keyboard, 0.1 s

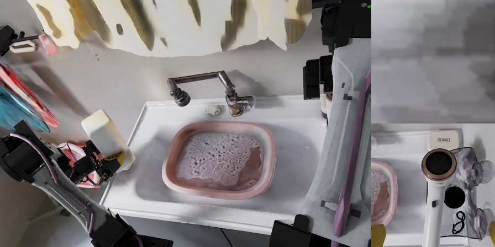R 182 393 364, 15 86 49, 97 -2 -26, 94. L -443 607 521, 80 13 59, -59 -5 81, 80. Camera 715, -23 71 66, 95 31 0

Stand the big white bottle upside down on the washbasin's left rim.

L> x41
